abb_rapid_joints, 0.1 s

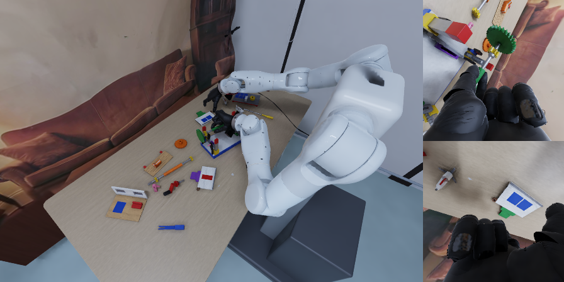R joints -39 -69 37 -53 -52 10 37, 626 -187 81, -9 37 -92, -92 32 22, 86, tips -29 -97 197, -23 -206 203, -6 -136 119, 4 -135 105, 26 -135 103. L joints 73 -75 -37 -100 125 1 -49, 479 25 136, 31 18 -93, 92 -32 24, 13, tips 22 141 187, 22 165 183, -2 143 106, 14 142 90, 39 133 86. Camera 75 610 843, 39 -54 -75, -81 -59 0
T_ROB_R: MoveAbsJ [-39.4,-69.0,37.2,-53.1,-51.5,10.1,36.6], vmax, fine, tool0;
T_ROB_R: g_MoveTo 86.1;
T_ROB_R: Set_thumb [-29.3,-97.0,196.5];
T_ROB_R: Set_index [-23.0,-205.8,202.9];
T_ROB_R: Set_middle [-5.7,-135.9,118.9];
T_ROB_R: Set_ring [4.1,-134.5,105.0];
T_ROB_R: Set_little [25.6,-135.4,102.9];
T_ROB_L: MoveAbsJ [72.6,-75.1,-36.5,-100.1,125.3,0.9,-49.3], vmax, fine, tool0;
T_ROB_L: g_MoveTo 12.6;
T_ROB_L: Set_thumb [21.9,140.6,187.0];
T_ROB_L: Set_index [21.6,164.7,183.4];
T_ROB_L: Set_middle [-1.5,142.6,105.8];
T_ROB_L: Set_ring [14.1,142.3,89.9];
T_ROB_L: Set_little [39.5,133.3,86.0];

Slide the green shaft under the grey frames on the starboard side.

T_ROB_R: MoveAbsJ [-36.9,-72.7,35.6,-43.6,-53.1,7.5,34.5], vmax, fine, tool0;
T_ROB_R: g_MoveTo 88.1;
T_ROB_R: Set_thumb [-29.2,-97.1,196.6];
T_ROB_R: Set_index [-22.9,-205.6,202.9];
T_ROB_L: MoveAbsJ [72.4,-78.3,-35.2,-96.1,126.9,2.8,-49.2], vmax, fine, tool0;
T_ROB_L: g_MoveTo 0.0;
T_ROB_L: Set_thumb [21.7,140.8,187.0];
T_ROB_L: Set_index [21.5,164.9,183.6];
T_ROB_L: Set_little [39.4,133.3,85.9];
